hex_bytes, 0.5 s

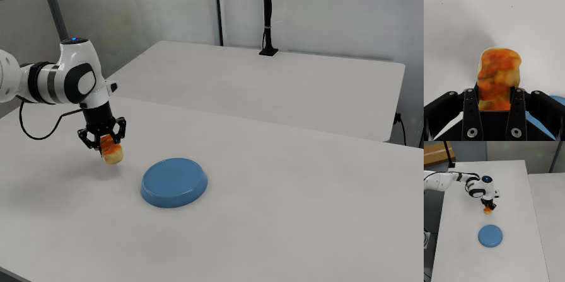R -374 686 967, 0 100 0, 91 0 41, 43. Camera 761, -5 57 82, 100 10 0

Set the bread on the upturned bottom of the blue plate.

6139B37E7800800800F55
